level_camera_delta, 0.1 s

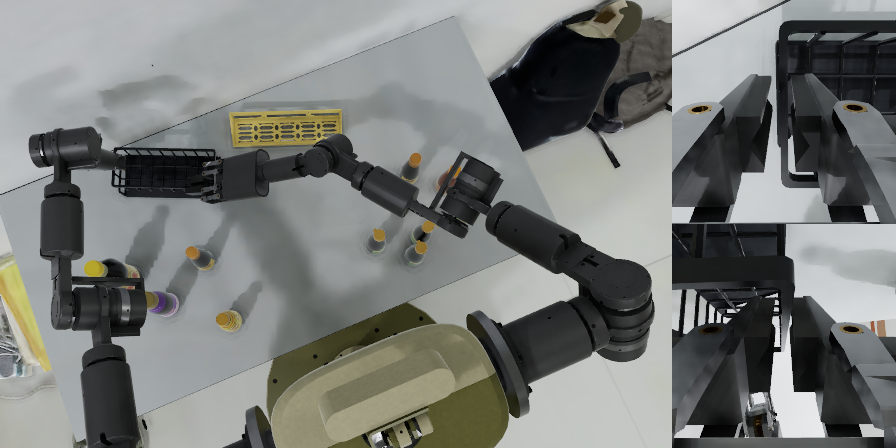R -308 1401 342, -82 57 0, -1 -1 -100, 8. L -489 1402 393, 2 98 20, 100 -2 -1, 11. Camera 1503, 0 98 18, 100 0 0

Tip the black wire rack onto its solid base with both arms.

R500500501500500500535 L501499500500501500533
